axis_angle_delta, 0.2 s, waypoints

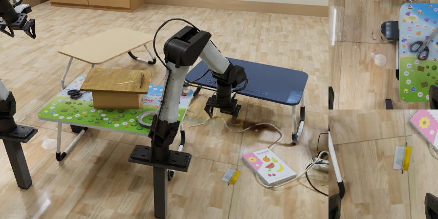R 302 -493 303, 23 -2 -97, -14 -99 -2, 89. L 270 359 596, 45 1 -89, 3 -100 1, 98. Camera -837 -553 1037, 82 22 -53, 26 -97 0

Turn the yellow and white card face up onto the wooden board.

right position: 0.0 -1.7 -3.6; rotation: 0.04 0.97 -0.26 2.6; gripper: 8.8
